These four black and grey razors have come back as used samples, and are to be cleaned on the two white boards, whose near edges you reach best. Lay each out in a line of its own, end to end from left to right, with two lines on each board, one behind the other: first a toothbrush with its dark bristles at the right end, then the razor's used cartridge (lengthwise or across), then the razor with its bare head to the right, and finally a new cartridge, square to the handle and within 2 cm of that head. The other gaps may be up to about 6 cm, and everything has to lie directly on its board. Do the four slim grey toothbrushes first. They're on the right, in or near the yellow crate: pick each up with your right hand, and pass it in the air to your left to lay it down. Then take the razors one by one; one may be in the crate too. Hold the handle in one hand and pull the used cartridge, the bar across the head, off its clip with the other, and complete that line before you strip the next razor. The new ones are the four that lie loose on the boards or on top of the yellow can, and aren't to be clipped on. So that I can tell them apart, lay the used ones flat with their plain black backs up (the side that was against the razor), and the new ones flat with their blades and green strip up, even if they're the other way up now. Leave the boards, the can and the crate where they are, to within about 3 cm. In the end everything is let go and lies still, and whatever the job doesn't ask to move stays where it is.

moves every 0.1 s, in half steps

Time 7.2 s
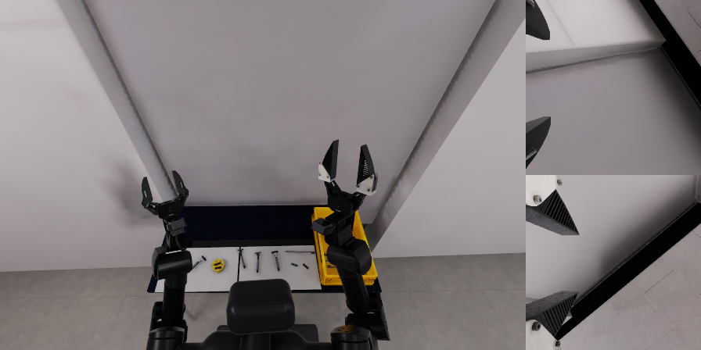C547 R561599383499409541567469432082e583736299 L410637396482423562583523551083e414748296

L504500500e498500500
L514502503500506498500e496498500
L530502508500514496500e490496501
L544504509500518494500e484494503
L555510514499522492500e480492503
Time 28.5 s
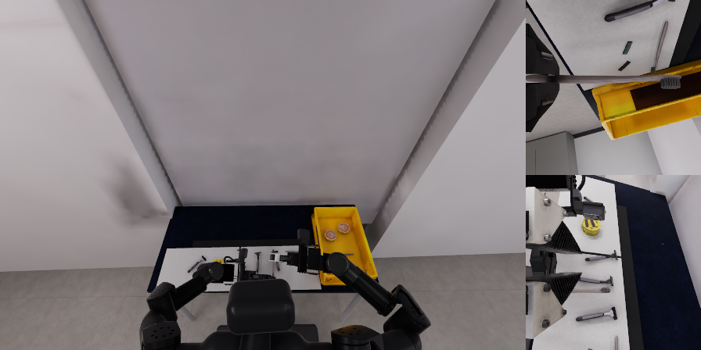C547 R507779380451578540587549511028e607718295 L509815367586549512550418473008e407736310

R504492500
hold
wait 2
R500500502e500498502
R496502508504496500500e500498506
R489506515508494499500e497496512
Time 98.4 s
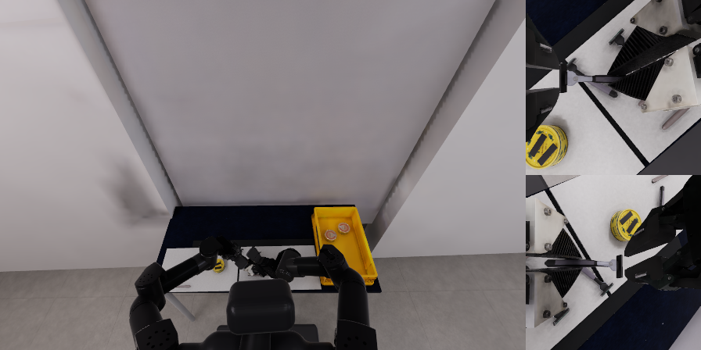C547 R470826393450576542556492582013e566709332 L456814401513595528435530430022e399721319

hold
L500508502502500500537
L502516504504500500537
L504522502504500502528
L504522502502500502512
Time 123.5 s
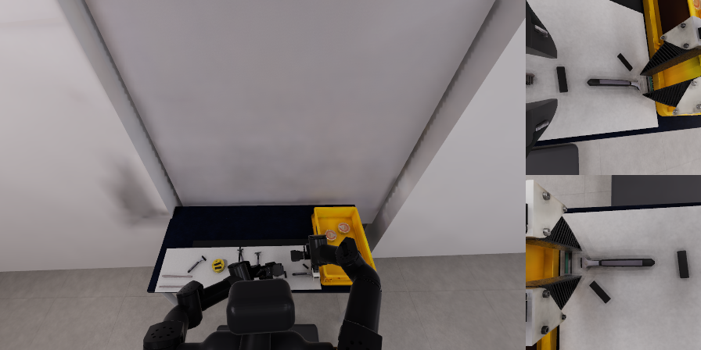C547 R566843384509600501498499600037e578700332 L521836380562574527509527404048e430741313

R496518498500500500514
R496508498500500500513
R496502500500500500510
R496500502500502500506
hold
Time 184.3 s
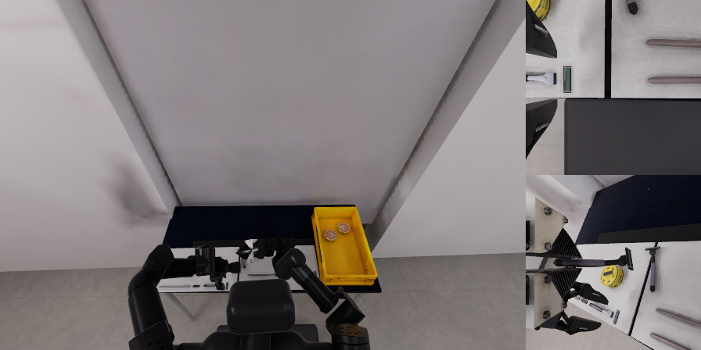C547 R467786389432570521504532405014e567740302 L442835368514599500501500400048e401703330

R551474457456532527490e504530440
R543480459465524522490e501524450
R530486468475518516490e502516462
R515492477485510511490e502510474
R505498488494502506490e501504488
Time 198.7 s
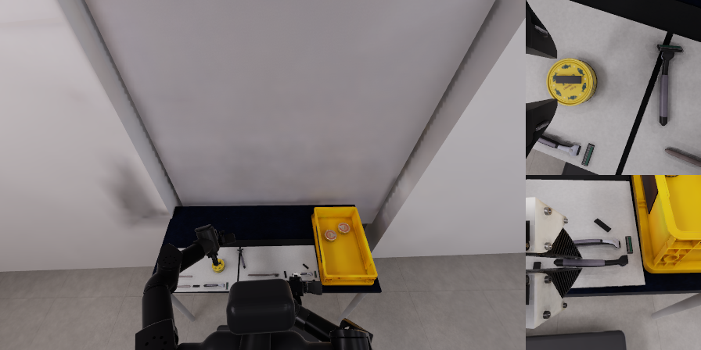C547 R544837371521589540498541409013e574746283 L427827397500600501533500406048e413712332

R497508490
R494502498
R496502498
R496502498
R496502498
R496502498
hold
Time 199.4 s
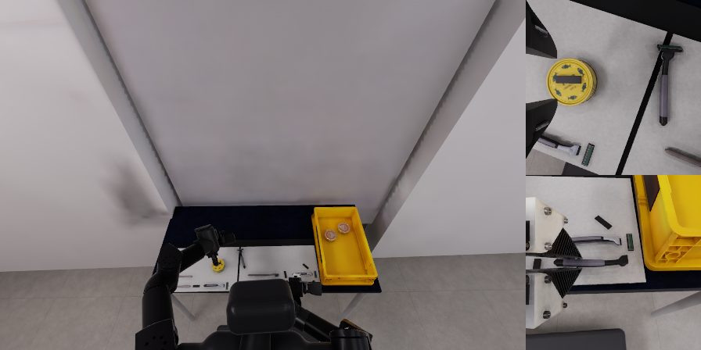C547 R543838370521590539498541409013e574746282 L427827397500600501533500406048e413712332

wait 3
R500510500
R500520500
R500526498502500500490
R498526498
R498518494500500500514
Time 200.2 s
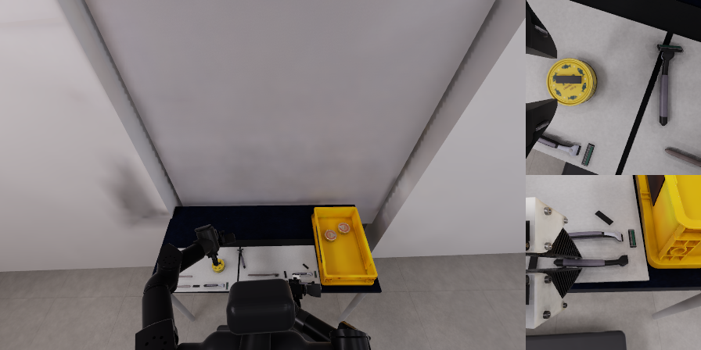C547 R543842370521589540498542409014e572747281 L427827397500600501533500406048e413712332

R500506496500500500511
R500500500500500500508
hold
hold
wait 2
R493472486
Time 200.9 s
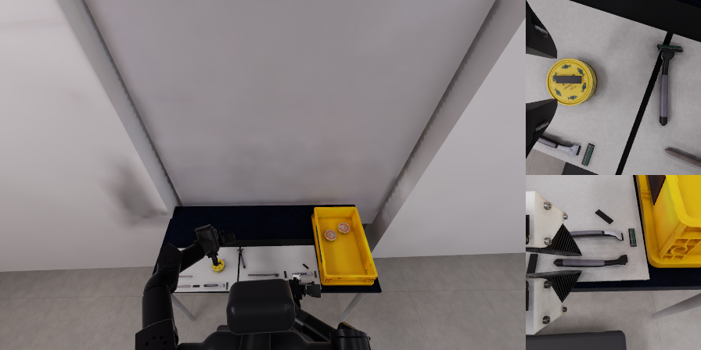C547 R543842369521589540498541409022e572747281 L427827397500600501533500406048e413712332

R486442473
R489456487
R500484502
R506496502
R504496502
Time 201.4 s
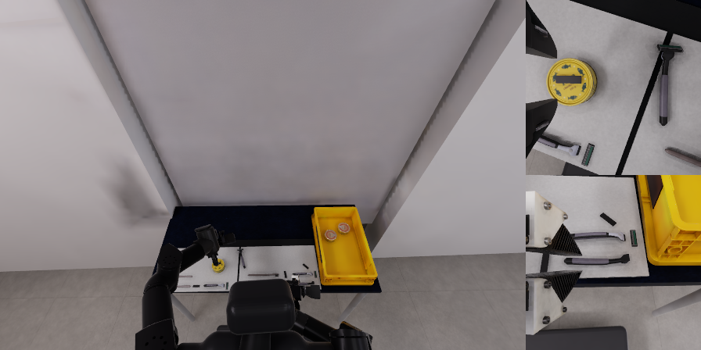C547 R541836367521589540498541409022e574746281 L427827397500600501533500406048e413712332

R504496502
R504498502
hold
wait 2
L500520500500500500488
L500542498500500500488
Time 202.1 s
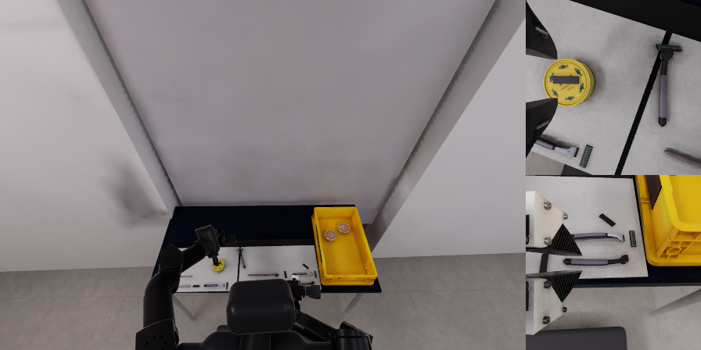C547 R541835367521589540498541409022e574746281 L428828397501600501533501406046e414712332

L496548496498500500490
L492542497
L490530501
L492524499
L494512502502498502464
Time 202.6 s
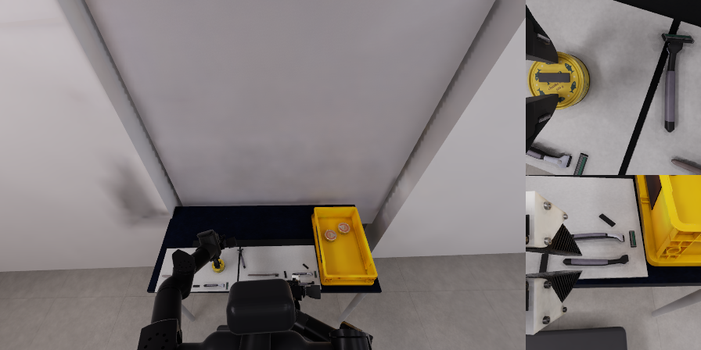C547 R541835367521589540498541409022e574746281 L428838396501600500532500405031e423720330

L496504500500498502464
L498500500500500500474
L500500500500500500490
L500500500500500500490
L500500500500500500490
hold
L496472498
L494444496
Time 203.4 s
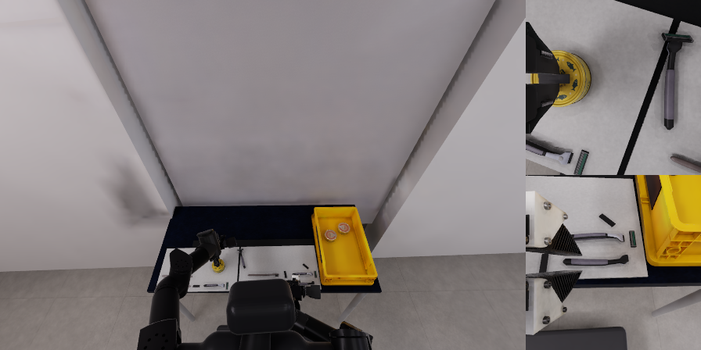C547 R541835367521589540498541409022e574746281 L427834396500600500533500406010e420718331

L498454504
L510484505
L506500498
hold
hold
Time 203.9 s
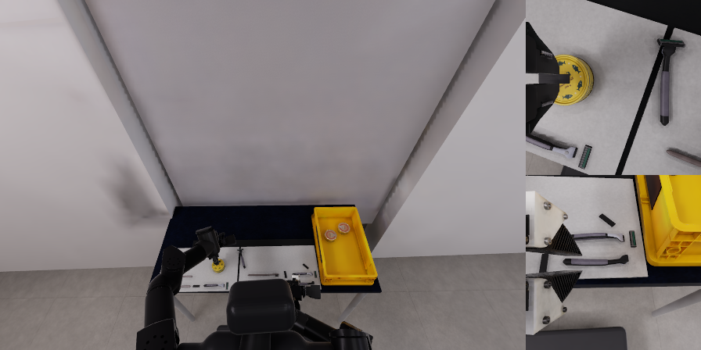C547 R541835367521589540498541409022e574746281 L428831396501600500532500405011e415714331

L496500502
hold
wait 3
L510498493496496496490e504500500
L546490477487486481490e504500502
L595474462476476462490e504500502
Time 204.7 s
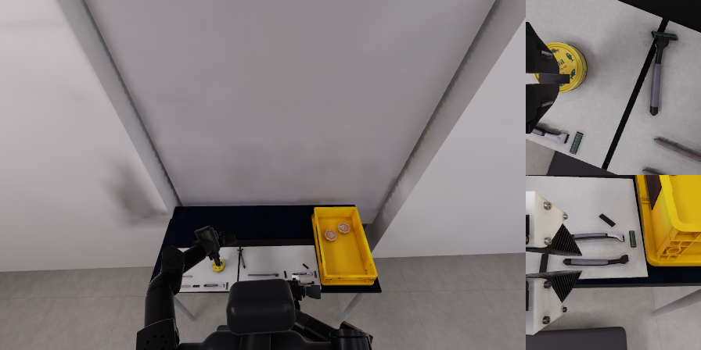C547 R541835367521589540498541409022e574746281 L434829392511599493539490408010e415714331

L637450457467470446490e504500502
L671416457462466429490e504498502
L686374470461466417490e500496502
L675332489462470411490e498496502
L652302508466474412490e500498502
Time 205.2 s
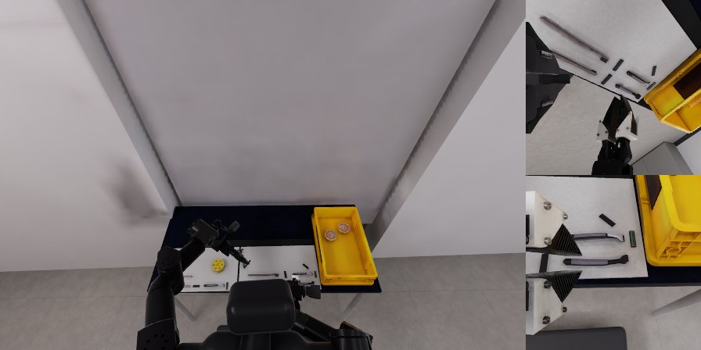C547 R541835367521589540498541409022e574746281 L479797383576560474532431435010e416714332

L617292521471478414490e498498500
L578304527479484423490e498498500
L539346524486488443490e498498500
L517406517492494465490e498500500
L504462506497498486490e502500500
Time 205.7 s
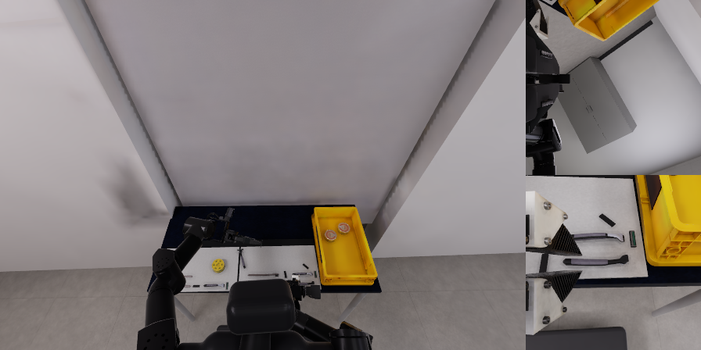C547 R541835367521589540498541409022e575746281 L494759388597509478497414448011e415713332

L502494502
hold
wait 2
R492486503502484498500
R486472507502468498500
R487466509502462496500
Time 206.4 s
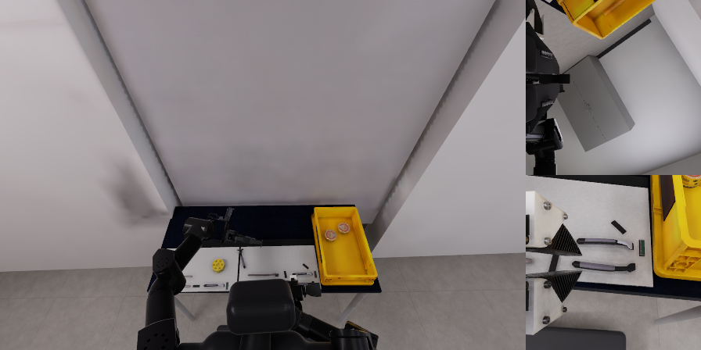C547 R538832367515589543512542410022e580744281 L494759388597509479496414449011e416713332

R495464514502462494500
R493464512502462494505
R493464514502462494505
R493464512502462494505
R493462514502462496500
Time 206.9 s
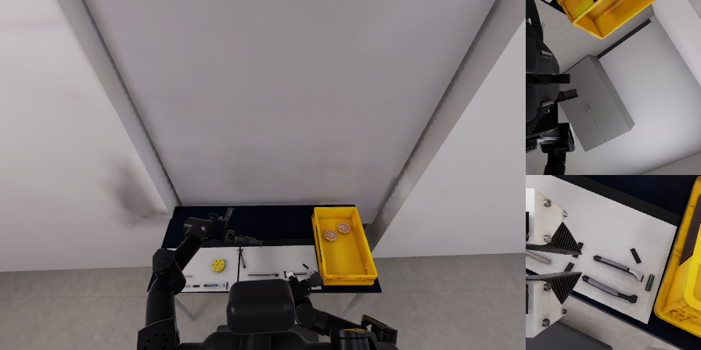C547 R533824369502588547544542420027e594736283 L494759388597509479496414449011e416713332

R493462514502462496500
R495462516504464494500
R495462516504464494500
R491464513502462494500
R495462516504462494505
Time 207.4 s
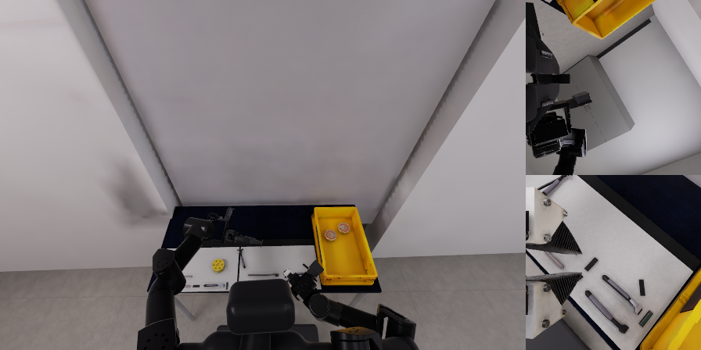C547 R528816371488587547569541441028e605725287 L494759388597509479496414449011e416713332

R493460518504462494505
R495460518506464494506
R493458522510464495500
R493460518512466493500
R491462515516466493500
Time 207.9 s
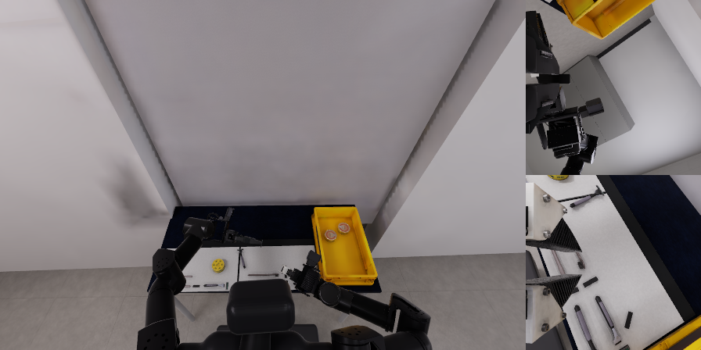C547 R524806374476585548586541471034e612715290 L494759388597509479496414449011e416713332

R487462513518466495500
R491466511516468495500
R491466513518468493505
R489464513518468493505
R487464509516466495505
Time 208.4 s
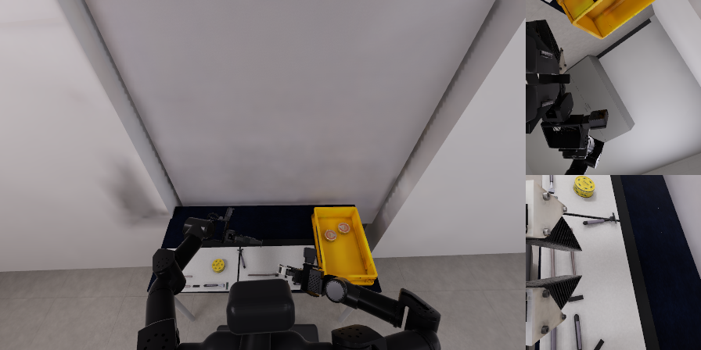C547 R520798375464578551592540505038e615708290 L494759388597509479496414449011e416713332

R489464513518466495500
R491464515518468493500
R491466513518468493500
R489464513518468493500
R491466513518468493500
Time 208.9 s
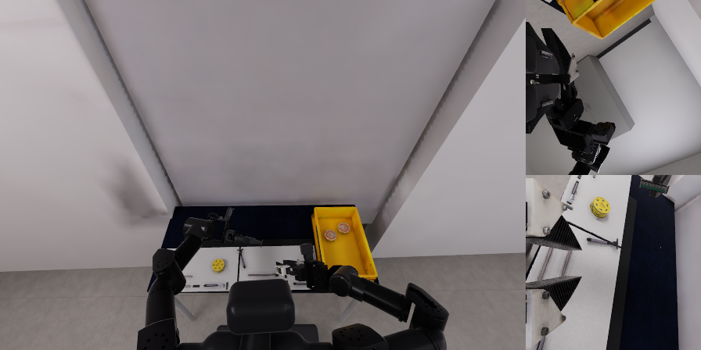C547 R515789377451572550586532539040e617703292 L494759388597509479496414449011e416713332

R489464515518468495505
R489464515520470493505
R489464515522472493505
R485464511524472494500
R487466509526474494500
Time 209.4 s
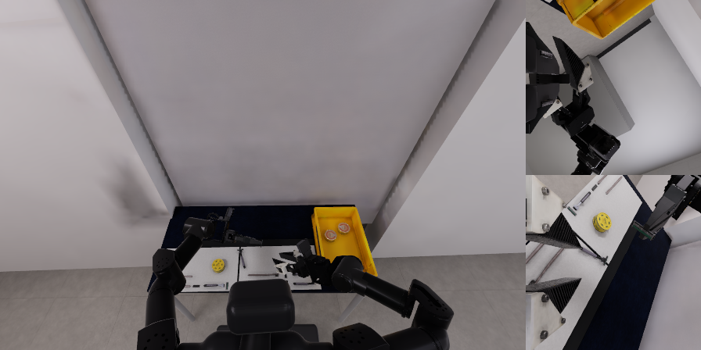C547 R511781380442565549574519564044e618699292 L494759388597509479496414449011e416713332

R486468507528476494500
R486468507530478496500
R484468505528478496500
R486472503526478494505
R486470505528478496505
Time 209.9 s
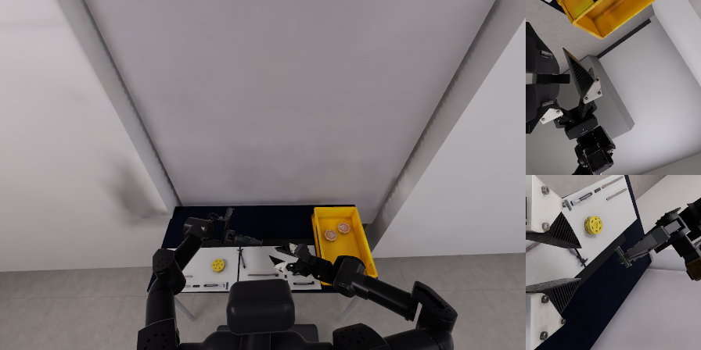C547 R506771382433553551557493582047e620698291 L494759388597508479496414449011e416713332

R486468507530478496506
R490474507528478494500
R488474505528478494500
R487470509528478496500
R487470509528478496500
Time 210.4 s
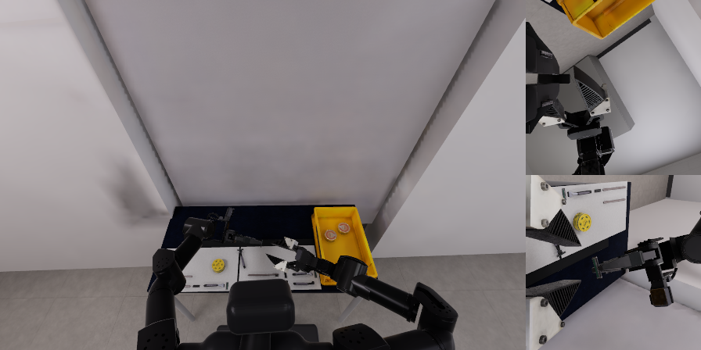C547 R502762383424542549537467587051e620698290 L494759388597508479496414449011e416713332

R489472511528480496500
R483470511528478496505
R483470511530478496505
R491480509518488497500
R498496506
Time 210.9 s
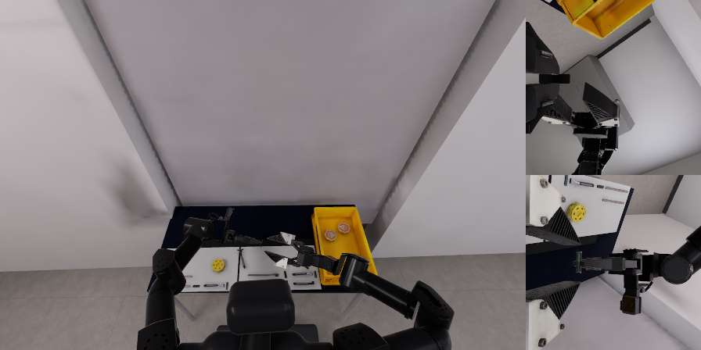C547 R499756385417535545523448582055e619699292 L494759388597508479496414449011e416713332

hold
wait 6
R490506505
R483510509
R479508509
R481508509
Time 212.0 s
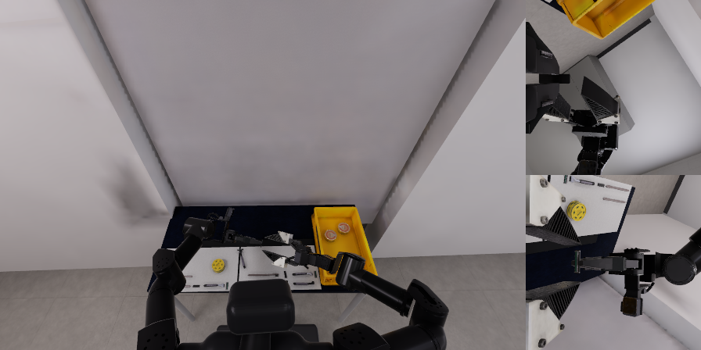C547 R496757387418535545522448582056e617701294 L494759388597508479496414449011e416713332

R486506507498502502500
R490504505
R490504503
R490504503
R490504503
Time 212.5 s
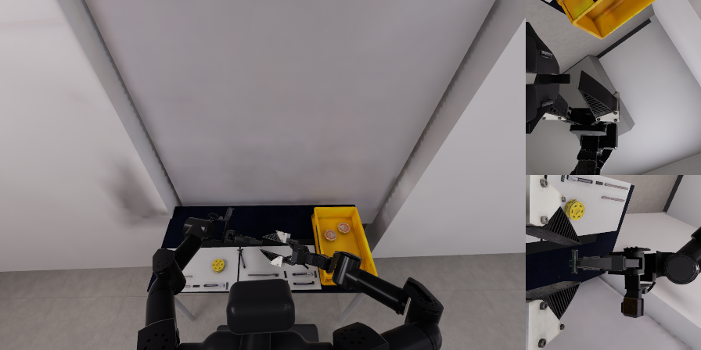C547 R494758388418535545523449583056e616703296 L494759388597508479496414449011e416713332

R492504503
R494502502
R498502502500500500460
R498500500500500500460
R500500500500500500460
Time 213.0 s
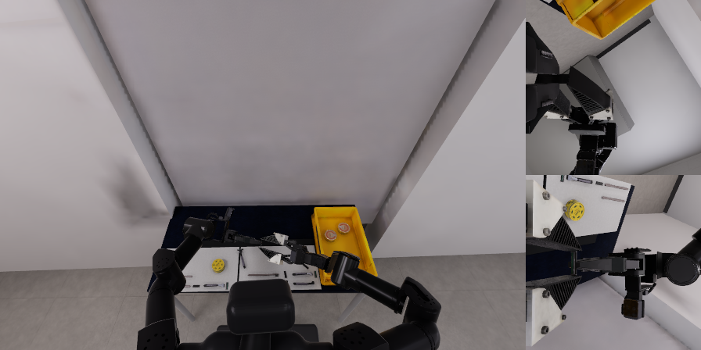C547 R493759389418535545523449583037e615703297 L494759388597509479496414449011e416713332

R500498502502500500464
R500498502502500500464
R500498502500500500464
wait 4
L500500498500500500515
L500500498500500500515
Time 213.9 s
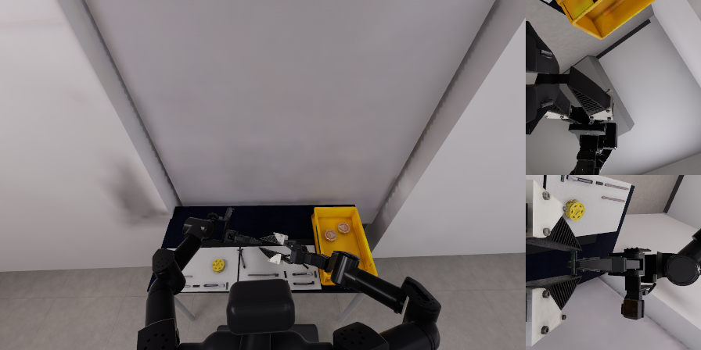C547 R493759389418535545523449583038e615703297 L494759388597508479496414449015e415713332

L502500500500500500512
R500504498 L500500502500500500506
R500504496
R500502496
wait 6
R502502500500498496490e500498500
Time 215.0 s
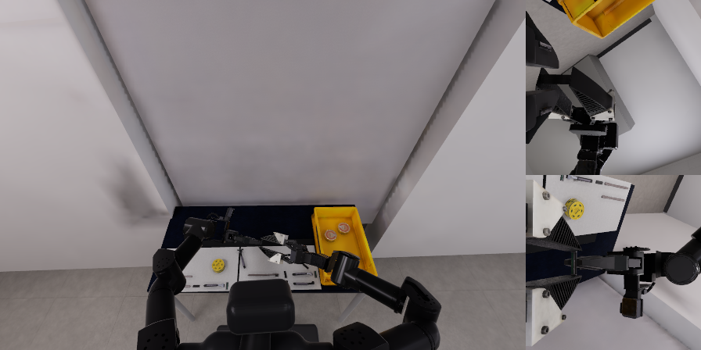C547 R493759389418536544522449583038e615703297 L495759388597508478496414449024e416713332

R506500498497496488490e504488504
R516490499493494478490e507474508
R524478498494492470490e509464509
R532470496494494470490e509462509
R533470490494496476490e508466504
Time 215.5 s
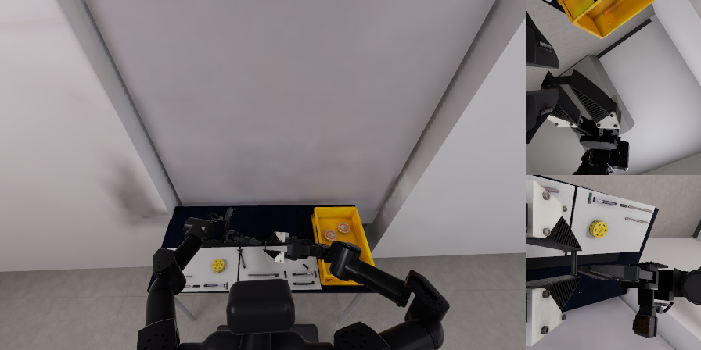C547 R499759386426557536507453588038e616697298 L495759388597508478496414449024e416713332

R524476494497498484490e506476502
R510484501501498492490e502488502
R502492502
R502496504
hold
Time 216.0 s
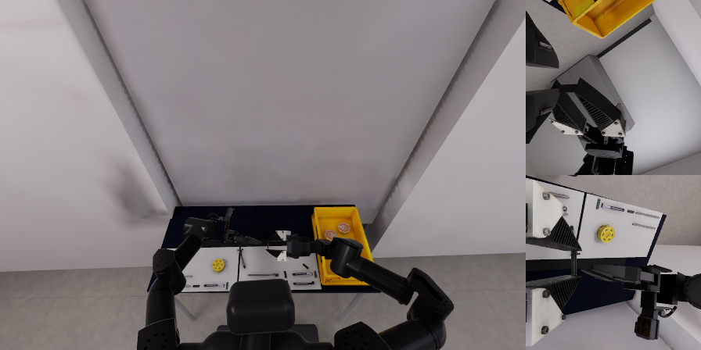C547 R501757385429561535504454588038e617695299 L495759388597508478496414449024e416713332

hold
R508514504500502496490e498504502
R526560508495502488490e491514509
R552622507486502473490e481526519
R582678503478504461490e470540528
R601704492475504452490e462548532
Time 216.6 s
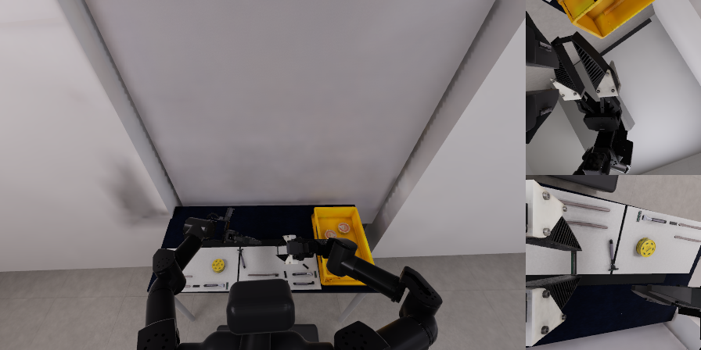C547 R516784388447579531496462592038e613700303 L495759388597508478496414449024e416713332

R622718474469506446490e454556533
R635708458469508444490e446558533
R640686447470508442490e444558529
R636656438471508444490e440558526
R616620441477508450490e443552520
